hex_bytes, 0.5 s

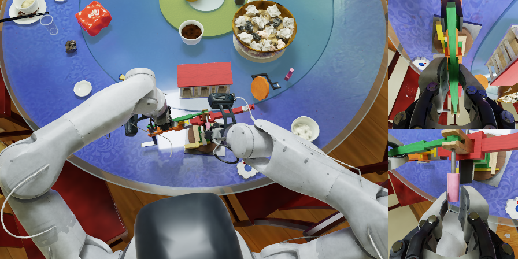R 42 896 335, -40 82 42, 92 36 17, 14. L -90 930 382, 20 98 5, -18 -2 98, 12. Camera 1139, -1 93 36, 100 1 0

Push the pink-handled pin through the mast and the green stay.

87A7FB842800800800FFF800800800800800800FFF
